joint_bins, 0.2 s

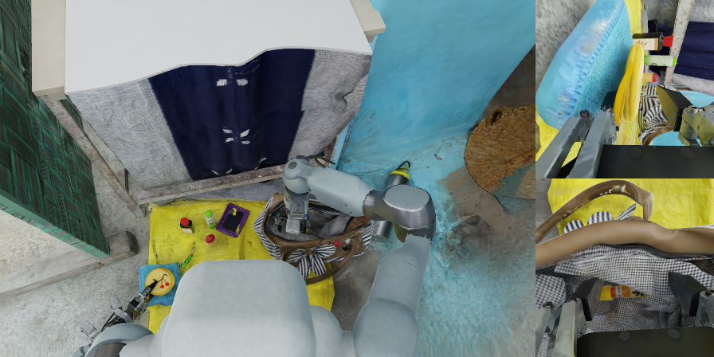R joints 5 65 -77 68 -16 39 -61, 411 -120 146, -27 4 -96, 9 100 1, 71. L joints 87 -54 -15 -49 -93 24 61, 250 343 76, 80 -53 -30, 25 -17 95, 40. Camera -2 -21 1483, 42 -1 -91, -1 -100 1

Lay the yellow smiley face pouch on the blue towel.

119 133 126 118 118 128 138 177 132 130 127 127 128 128 132 106
